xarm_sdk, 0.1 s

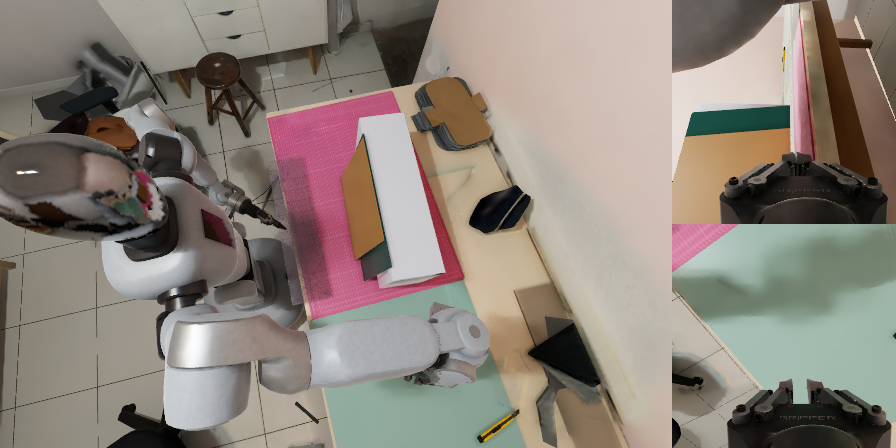R 452 -455 390, -13 -36 -92, 86 -51 8, 15. L 204 100 28, 72 -69 -5, -6 1 -100, 2. Camera 319 -267 1168, 7 28 -96, 97 -25 0
right.set_servo_cartesian([452.2, -455.5, 389.9, 175.0, 21.9, 57.6])
right.set_gripper_position(129)
left.set_servo_cartesian([204.1, 100.1, 28.2, -92.9, -2.0, -133.8])
left.set_gripper_position(18)

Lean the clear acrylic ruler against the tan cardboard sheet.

right.set_servo_cartesian([452.3, -455.5, 390.1, 175.0, 22.0, 57.6])
right.set_gripper_position(139)
left.set_servo_cartesian([205.6, 96.5, 50.0, -93.5, -3.2, -134.0])
left.set_gripper_position(0)
